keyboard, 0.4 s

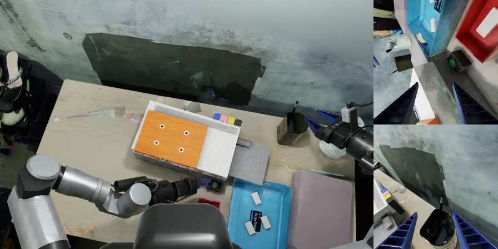R 440 988 422, -54 39 75, 84 19 51, 60. L 75 1095 208, 79 56 24, -54 83 -17, 60. Camera 1221, 1 93 36, 100 -2 0

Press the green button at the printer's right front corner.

esc
